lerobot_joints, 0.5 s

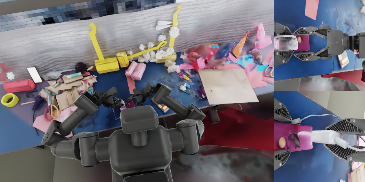R joints -30 -31 45 -102 -3 24 71, 366 46 28, -22 73 -64, 96 28 0, 62. L joints -26 54 -29 -140 23 67 -53, 352 90 116, 9 -63 -77, -98 -18 2, 22. Camera -137 9 1206, 47 -3 -88, -11 -99 -2
{"right_j1.pos": -29.8, "right_j2.pos": -31.2, "right_j3.pos": 45.2, "right_j4.pos": -102.4, "right_j5.pos": -2.6, "right_j6.pos": 24.1, "right_j7.pos": 70.9, "right_grip.pos": 58, "left_j1.pos": -25.6, "left_j2.pos": 53.8, "left_j3.pos": -28.9, "left_j4.pos": -139.8, "left_j5.pos": 22.5, "left_j6.pos": 67.0, "left_j7.pos": -53.4, "left_grip.pos": 20}

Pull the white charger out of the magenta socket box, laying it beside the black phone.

{"right_j1.pos": -30.1, "right_j2.pos": -33.6, "right_j3.pos": 43.0, "right_j4.pos": -103.6, "right_j5.pos": -4.5, "right_j6.pos": 24.3, "right_j7.pos": 73.0, "right_grip.pos": 88, "left_j1.pos": -34.7, "left_j2.pos": 43.5, "left_j3.pos": -26.4, "left_j4.pos": -133.9, "left_j5.pos": 29.3, "left_j6.pos": 83.5, "left_j7.pos": -57.0, "left_grip.pos": 0}
